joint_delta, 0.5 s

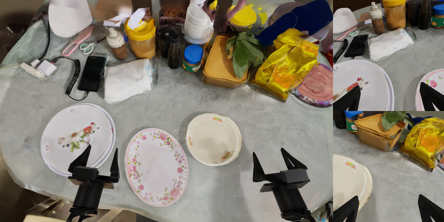R joints 34 -11 2 126 5 -21 2, 430 -216 119, 94 8 -33, 15 -97 20, 74. L joints -35 9 4 -127 1 19 4, 427 260 134, 95 -5 -29, -9 -99 -13, 74. Camera 376 74 640, 33 2 -94, 2 -100 -1

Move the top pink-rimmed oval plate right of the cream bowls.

R517377557509636528525470 L449615512514441387562471
